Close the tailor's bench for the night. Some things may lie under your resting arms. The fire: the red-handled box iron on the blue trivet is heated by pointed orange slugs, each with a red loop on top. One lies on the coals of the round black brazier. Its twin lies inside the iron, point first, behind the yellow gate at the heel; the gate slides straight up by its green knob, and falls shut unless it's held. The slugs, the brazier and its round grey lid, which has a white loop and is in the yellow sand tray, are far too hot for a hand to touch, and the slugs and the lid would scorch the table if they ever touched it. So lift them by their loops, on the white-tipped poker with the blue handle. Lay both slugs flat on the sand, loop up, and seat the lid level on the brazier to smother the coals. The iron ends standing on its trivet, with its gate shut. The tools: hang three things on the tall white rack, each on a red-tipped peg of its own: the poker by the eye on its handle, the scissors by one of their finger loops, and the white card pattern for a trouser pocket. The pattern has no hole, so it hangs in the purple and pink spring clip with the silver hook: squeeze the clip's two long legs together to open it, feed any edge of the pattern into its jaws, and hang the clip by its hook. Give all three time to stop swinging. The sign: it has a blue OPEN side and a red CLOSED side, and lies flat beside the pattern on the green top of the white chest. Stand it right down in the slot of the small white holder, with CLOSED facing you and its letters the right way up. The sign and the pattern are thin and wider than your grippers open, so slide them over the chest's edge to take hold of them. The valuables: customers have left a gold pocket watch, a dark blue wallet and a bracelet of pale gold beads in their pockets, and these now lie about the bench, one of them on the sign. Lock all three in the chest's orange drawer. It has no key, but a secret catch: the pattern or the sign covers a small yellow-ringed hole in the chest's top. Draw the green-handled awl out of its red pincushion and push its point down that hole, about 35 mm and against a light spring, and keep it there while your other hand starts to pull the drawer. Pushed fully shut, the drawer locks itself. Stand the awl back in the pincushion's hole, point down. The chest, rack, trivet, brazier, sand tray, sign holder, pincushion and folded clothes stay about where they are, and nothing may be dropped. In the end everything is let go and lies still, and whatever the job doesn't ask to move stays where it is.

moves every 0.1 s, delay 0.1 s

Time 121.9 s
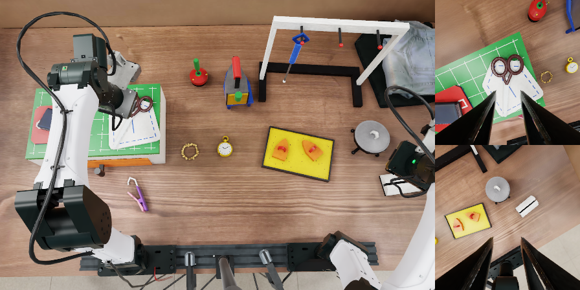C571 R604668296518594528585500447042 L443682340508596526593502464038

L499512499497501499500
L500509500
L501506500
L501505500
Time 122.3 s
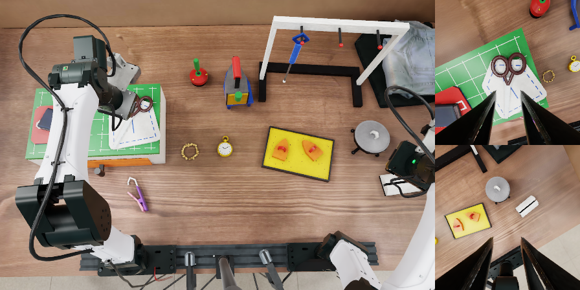C571 R604668296518594528585500447042 L442684340508597524593502464038

L501505500
L502505500
L502504500
L502502500
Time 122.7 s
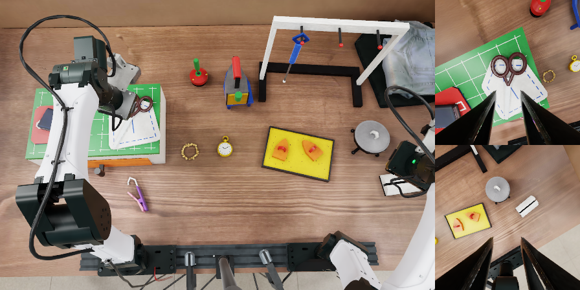C571 R604668296518594528585500447042 L442685340508597523593501464038

hold
hold
hold
hold
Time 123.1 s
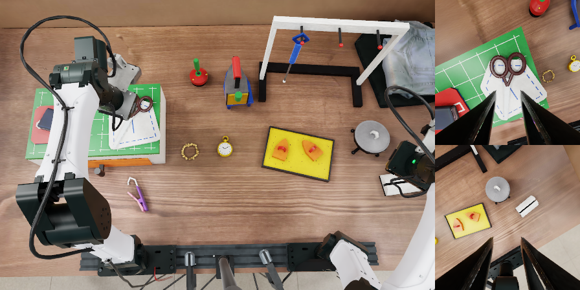C571 R604668296518594528585500447042 L442685340509597523593500463038

L502509502500501499500
L504516504500502499500
L505519503
L504517502
L503513501
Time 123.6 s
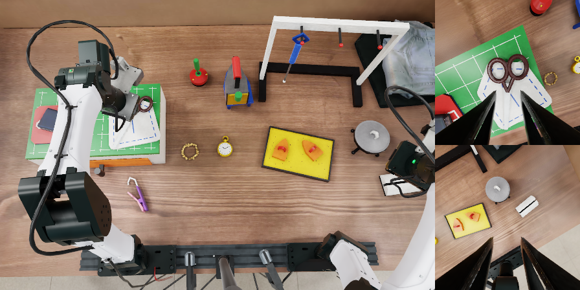C571 R604668296518594528585500447042 L443690341510597523593500463038

L503511501
L503510500500501500500
L502507500
L502506499
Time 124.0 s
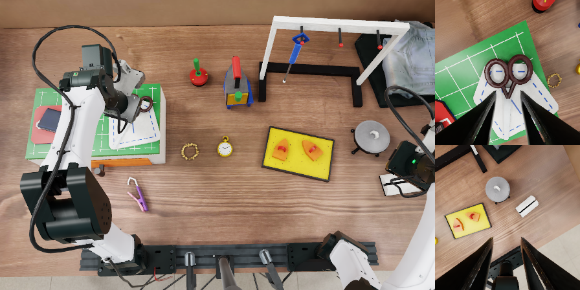C571 R604668296518594528585500447042 L443694342510597524593500463038

L502506500
L502508500
L502506500
L502504499
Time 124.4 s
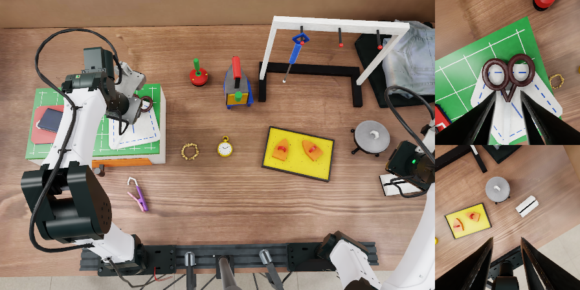C571 R604668296518594528585500447042 L443696342510597524593500463038

L502504499
L502504498
L503504498
L503504498
L502503498
L502503498
L502503498
L502503498499501500462
L502504498499501500462
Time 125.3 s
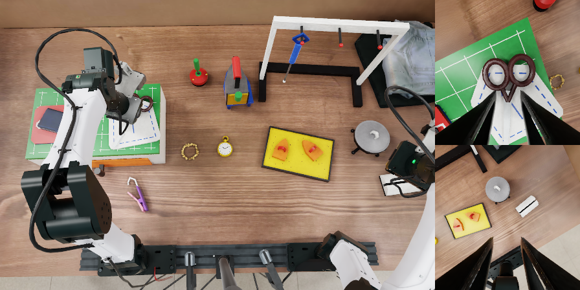C571 R604668296518594528585500447042 L443696342510596524593500462029

L502503499499501500481
L503506498
L502506498
L501506498
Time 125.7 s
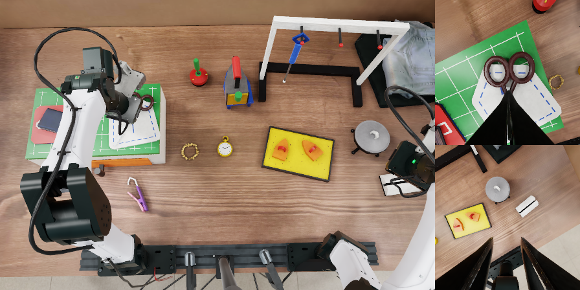C571 R604668296518594528585500447042 L443695342510596526593501462000

L501506498
L501506498
L501506498
L501506498
L501506498
L501506498
L501506498
L501506498
L500500498499500500500
L498493499
L494485507496496501514
L490476518494492502512
L485469533494488503525
L480464541495484505516
L483475532499487505509
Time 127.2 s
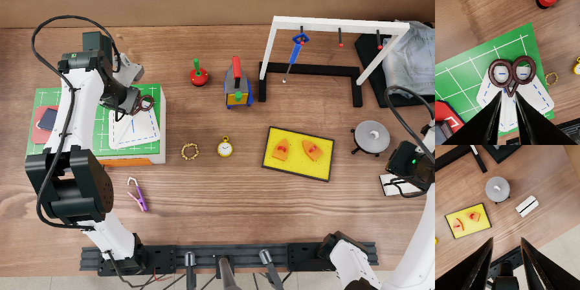C571 R604668296518594528585500447042 L442691345510599512594495467024

L487488521503491505500
L491495508503494504500
L492495506503495504500
L493497506503496503500
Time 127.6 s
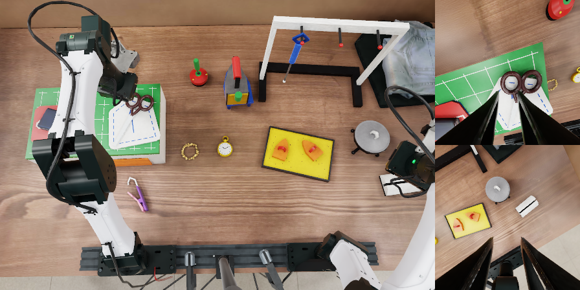C571 R604668296518594528585500447042 L440690351507599510596496473029

L493501504502496503500
L494502502501497503500
L494501500500497503500
L494498501501497502500
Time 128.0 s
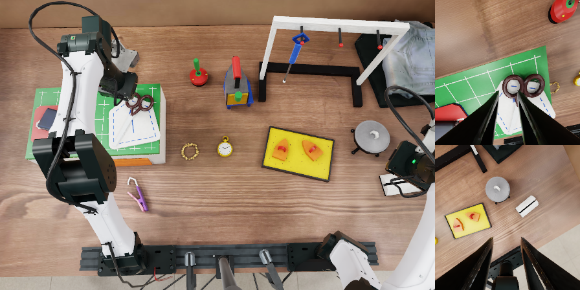C571 R604668296518594528585500447042 L439691352506599512596497474029

L494496501501497502500
L495496501501497502500
L495495501501497502500
L495496501501497502500
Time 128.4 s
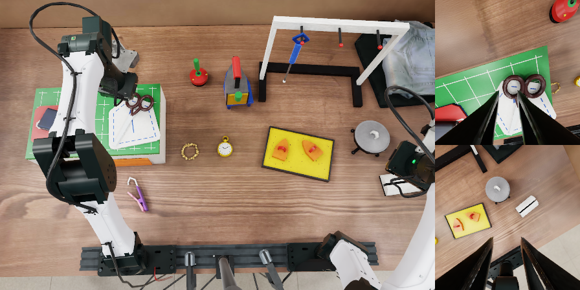C571 R604668296518594528585500447042 L439692352505599511597498474029

L496496501
L497496501
L498496501
L498496501
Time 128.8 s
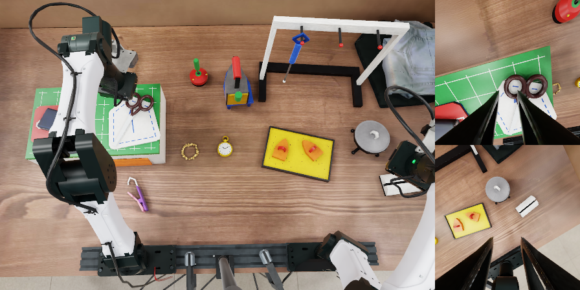C571 R604668296518594528585500447042 L438692352504599511597499476029

L499496501
L500496501
L500496501
L500496501
L500496501
L500496501
L500496501
L500496501
L500496501
L500496501
L500496501
L500497501
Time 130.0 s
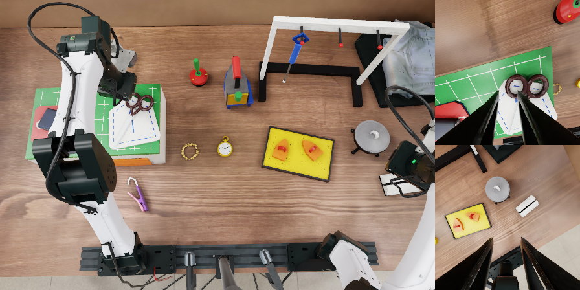C571 R604668296518594528585500447042 L438692352504599512597499477029

L500498500
hold
hold
L500504499
L499508498500499501500
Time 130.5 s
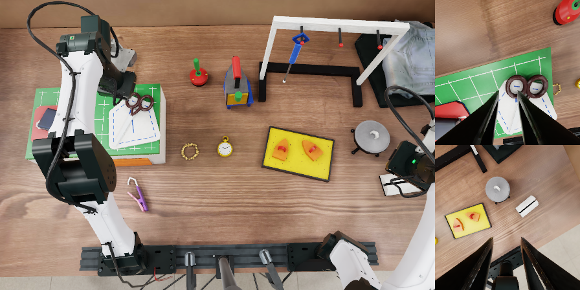C571 R604668296518594528585500447042 L438691353504599512597499477029

L499510497
L500514493497499500500
L500517494496499500500
L500517494497500500500
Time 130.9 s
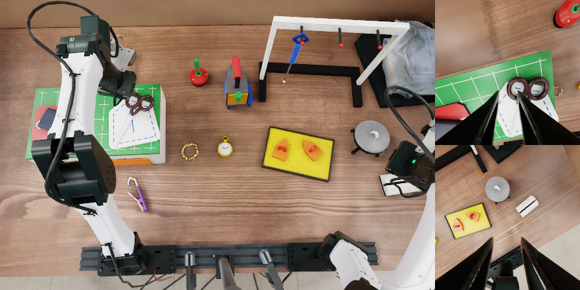C571 R604668296518594528585500447042 L438691353503599515597500477029

L500518494497500500500
L501519493496500500500
L501515494497500500500
L501512494497500500500
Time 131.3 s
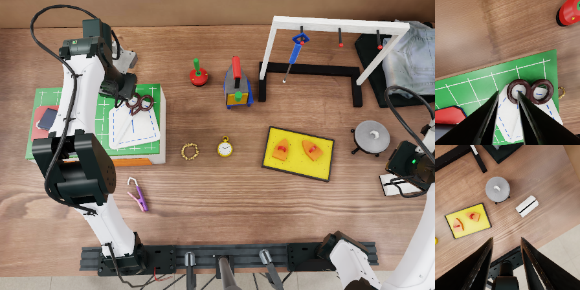C571 R604668296518594528585500447042 L438694354503599515597501477029

L501511494497500499500
L501510494497500499500
L501510494497500499500
L500510494497500500500
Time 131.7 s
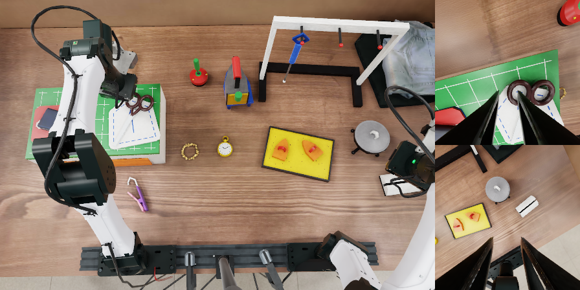C571 R604668296518594528585500447042 L437695353503599515597501477029

L500508495
L500505497
L500503499
hold
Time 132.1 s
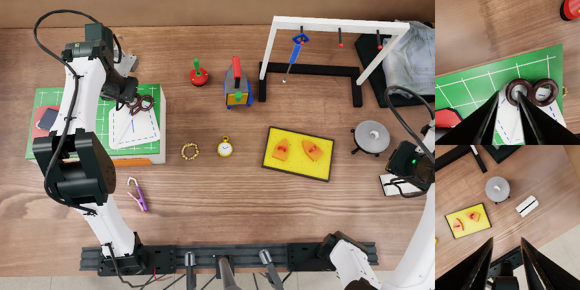C571 R604668296518594528585500447042 L438696352503599513597500477029

L500501500499500500471
L500501500499500500471
L500501500499500500490
L500501500499500500490
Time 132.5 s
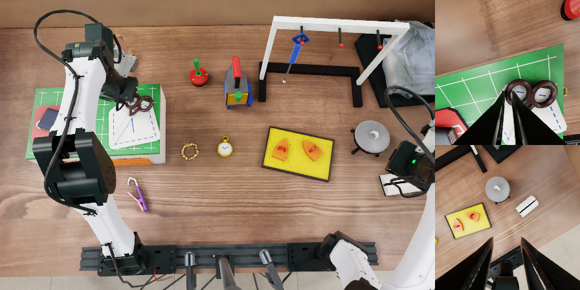C571 R604668296518594528585500447042 L437697352503599513597500477011

L500501500500500500490
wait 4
L500501500499500500514
L500501500499500500511
L500501500500500500508
hold
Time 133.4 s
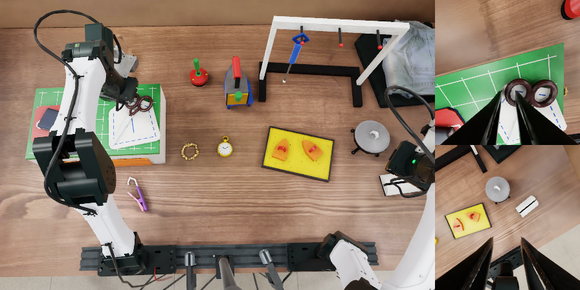C571 R604668296518594528585500447042 L437697352503599512597500477021

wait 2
L500503501
L500505501
L500505500
L501505498
L501505498
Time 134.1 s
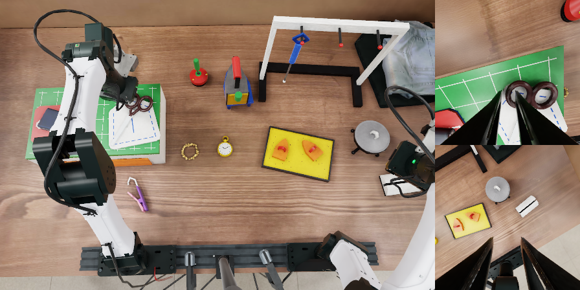C571 R604668296518594528585500447042 L437697353502599513597501477021

L501504498
L501504498
L501504498
L500504498
L500503499
L500502499
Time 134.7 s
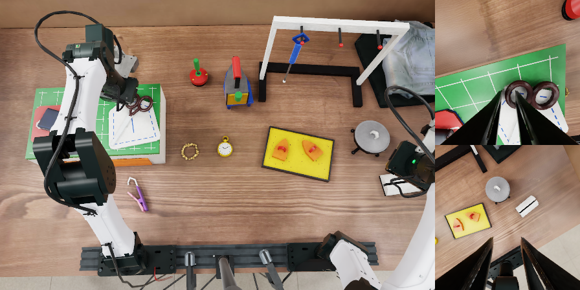C571 R604668296518594528585500447042 L437697352502599513597501477021

hold
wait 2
L500502499499500500479
L500502499499500500479
L500501499499500500489
